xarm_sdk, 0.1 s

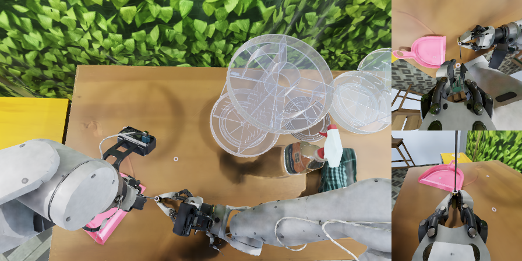R 298 57 60, 31 94 -16, 95 -30 6, 14. L 307 100 197, -6 -18 -98, -41 -89 19, 9. Camera 299 7 720, 29 -7 -96, -1 -100 7
right.set_servo_cartesian([297.8, 56.6, 60.1, 160.2, -80.3, 92.0])
right.set_gripper_position(100)
left.set_servo_cartesian([306.7, 99.8, 197.5, 169.1, -1.4, -24.6])
left.set_gripper_position(66)

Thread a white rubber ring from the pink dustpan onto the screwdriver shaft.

right.set_gripper_position(0)
left.set_servo_cartesian([305.5, 90.8, 197.5, 169.0, -1.5, -24.8])
left.set_gripper_position(55)
